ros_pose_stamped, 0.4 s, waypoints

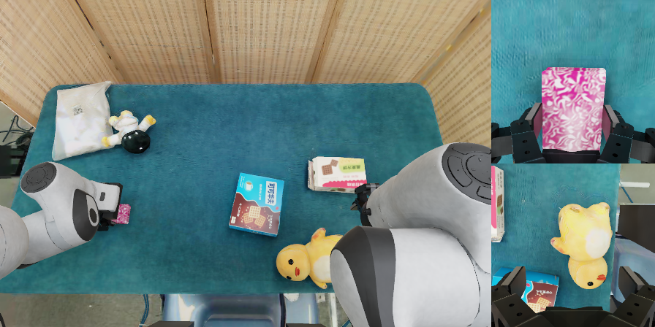R 327 -247 301, -2 -3 -100, -100 -3 2, 85. L 412 385 23, 0 -1 -100, -100 0 0, 53. Camera 240 -20 876, 37 1 -93, 2 -100 0
right_pose: {position: {x: 0.3270, y: -0.2466, z: 0.3013}, orientation: {x: 0.719, y: -0.695, z: 0.001, w: 0.016}}
right_gripper: {position: 0.0850}
left_pose: {position: {x: 0.4122, y: 0.3850, z: 0.0233}, orientation: {x: 0.707, y: -0.707, z: 0.001, w: 0.004}}
left_gripper: {position: 0.0534}

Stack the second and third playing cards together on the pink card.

left_pose: {position: {x: 0.4080, y: 0.3835, z: 0.0232}, orientation: {x: 0.707, y: -0.707, z: -0.001, w: 0.006}}
